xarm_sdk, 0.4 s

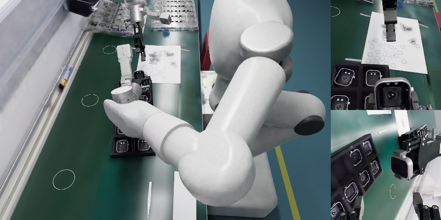R 360 -99 221, -18 90 -40, 17 43 89, 64. L 345 30 202, 1 -89 -46, -97 -12 21, 43. Camera 199 689 818, 5 -64 -77, -100 -8 0
right.set_servo_cartesian([359.7, -99.5, 221.1, 114.2, -13.4, -174.4])
right.set_gripper_position(766)
left.set_servo_cartesian([345.3, 30.1, 201.7, 155.7, -59.9, -61.6])
left.set_gripper_position(520)

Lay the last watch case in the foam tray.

right.set_servo_cartesian([366.9, -140.5, 196.3, 132.1, -9.9, -177.0])
right.set_gripper_position(781)
left.set_servo_cartesian([343.7, 27.9, 164.7, 167.5, -44.7, -72.4])
left.set_gripper_position(341)
